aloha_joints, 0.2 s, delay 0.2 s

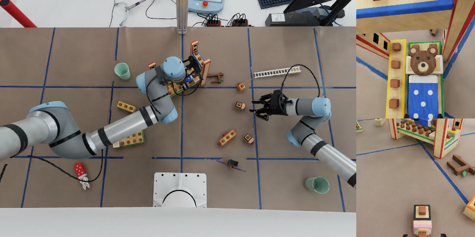R joints 47 -85 78 5 124 12, 462 -374 68, 24 67 -71, 94 -34 0, 45. L joints -37 -147 -72 -104 -103 -5, 593 -4 106, 25 -10 -96, -86 -49 -17, 38. Camera 143 -10 1103, 24 2 -97, 1 -100 -2
[-0.644, -2.559, -1.250, -1.811, -1.799, -0.094, 0.43, 0.825, -1.484, 1.362, 0.086, 2.161, 0.215, 0.51]

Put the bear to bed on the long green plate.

[-0.636, -2.553, -1.231, -1.852, -1.789, -0.095, 0.00, 0.797, -1.439, 1.340, 0.063, 2.133, 0.217, 0.52]
